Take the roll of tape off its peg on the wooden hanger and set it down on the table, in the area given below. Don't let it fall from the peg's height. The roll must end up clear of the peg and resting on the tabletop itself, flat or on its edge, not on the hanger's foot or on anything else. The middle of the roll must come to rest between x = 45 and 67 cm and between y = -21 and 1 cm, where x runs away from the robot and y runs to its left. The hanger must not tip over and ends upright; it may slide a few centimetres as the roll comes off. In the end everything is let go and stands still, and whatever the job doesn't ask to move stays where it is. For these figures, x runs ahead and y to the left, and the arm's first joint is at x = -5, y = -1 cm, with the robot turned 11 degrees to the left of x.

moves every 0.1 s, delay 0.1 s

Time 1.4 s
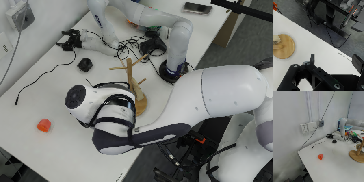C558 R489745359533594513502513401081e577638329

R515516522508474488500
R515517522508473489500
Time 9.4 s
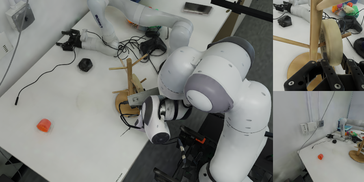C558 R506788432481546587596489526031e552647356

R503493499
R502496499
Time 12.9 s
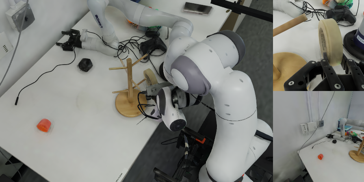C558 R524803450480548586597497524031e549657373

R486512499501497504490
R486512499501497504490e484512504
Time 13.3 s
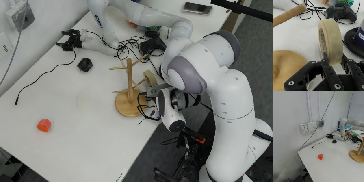C558 R523806451480548586597497525031e547659375

R489504499501498504490
R490503499500498504490
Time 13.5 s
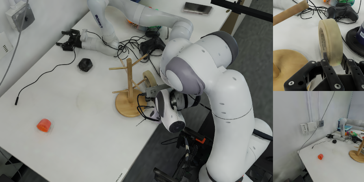C558 R523807451479547586597497525031e545660375

R491503499500498504490
R491503499500498504490
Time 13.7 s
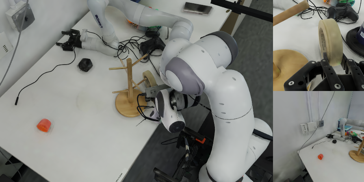C558 R523807451479547586597497525031e545660375

R491503499500498503490
R494503499
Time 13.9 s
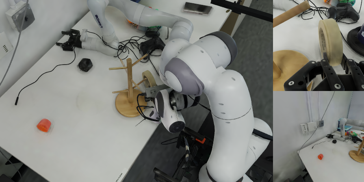C558 R522807451478547586597499525031e545660375

R496502499
R499502500
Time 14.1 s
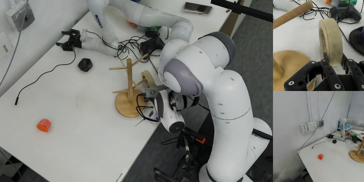C558 R520807450477546585597500526031e544661375

hold
hold
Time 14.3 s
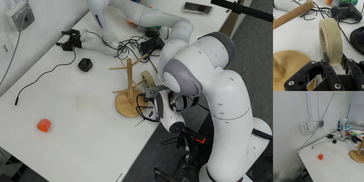C558 R520807450476546585596500527031e544661375

hold
hold
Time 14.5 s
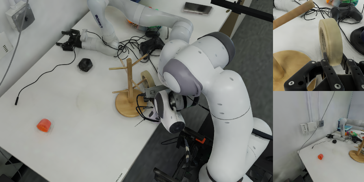C558 R520807450476546585596500527031e544661375

R501501500500500500528
R501501500500500500528
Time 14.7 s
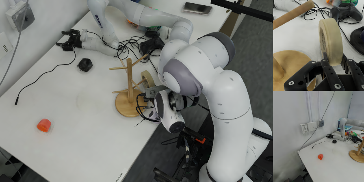C558 R520807450476546585596500527031e544661375

R501501500500500500528
R501500500500500500521
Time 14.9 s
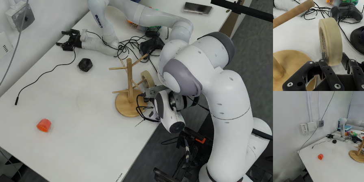C558 R520808450476547585596500527042e544661375

R500498501500500500512
R500497501
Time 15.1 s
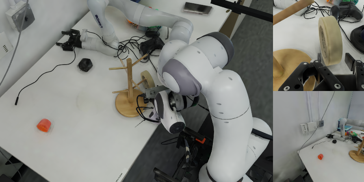C558 R520808450476547585596500527057e543661375

R500497501
R501497500
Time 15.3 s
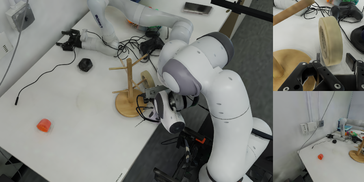C558 R520808450476547585596500527059e543661375

R501497500
R501497500
R501497499
R501497499
R501498499
R503494491
R505490483
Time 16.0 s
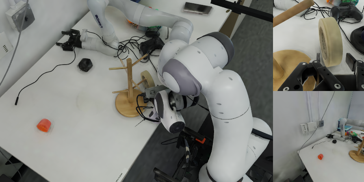C558 R520808451476546585596500527059e543661375

R508485474
R509480468
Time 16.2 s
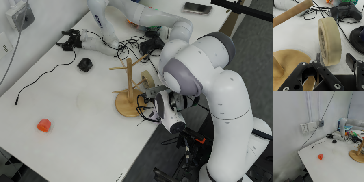C558 R521807449476547585596500527059e544660374

R509471463
R509464460
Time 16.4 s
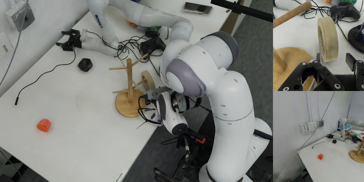C558 R522805446476548585596501527059e546658372

R508462462
R508462464
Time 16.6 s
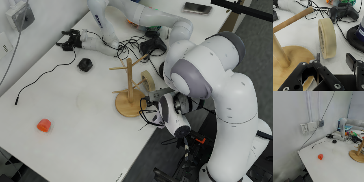C558 R523802441475548584596502527059e549654368

R506471474502501498500
R505481483502501498500
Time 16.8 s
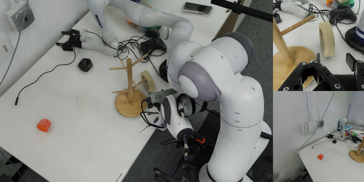C558 R524797437474547585596503527059e552650364

R503489490501501497500
R502495493501501497500
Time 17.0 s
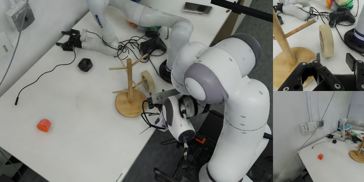C558 R525794435474546585596503528059e555648361

R501498495501501497500
R501499495501501497500
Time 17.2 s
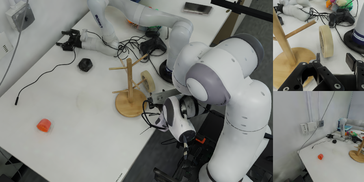C558 R525793434474546585596503527059e555648360

R499499496
R499499497
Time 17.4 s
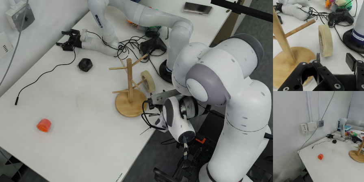C558 R525793434476546585596501527059e555648360

hold
hold
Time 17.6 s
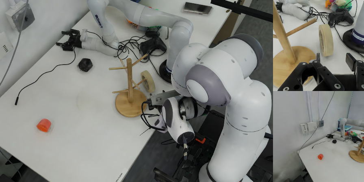C558 R525793433476546585596501527059e555647360

hold
hold
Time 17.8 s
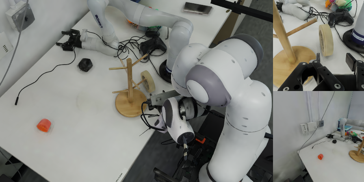C558 R525793433476546585596500527059e555647359

hold
hold
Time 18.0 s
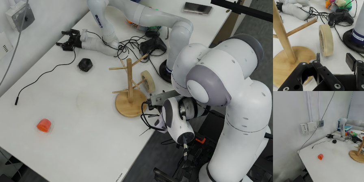C558 R525793433476546585596500527059e555647359

hold
hold
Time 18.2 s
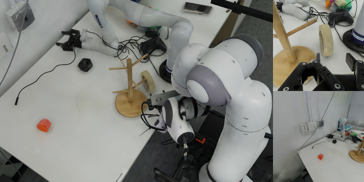C558 R525793433476546585596500527059e555647359

hold
hold
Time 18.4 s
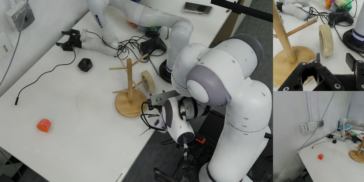C558 R525793433476546585596500527059e555647359

hold
hold
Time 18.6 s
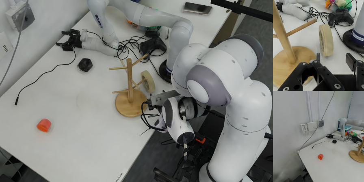C558 R525793433476546585596500527059e555647359

hold
hold
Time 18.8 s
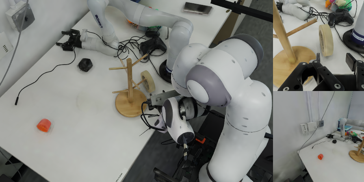C558 R525793433476546586596500527059e555647359

done
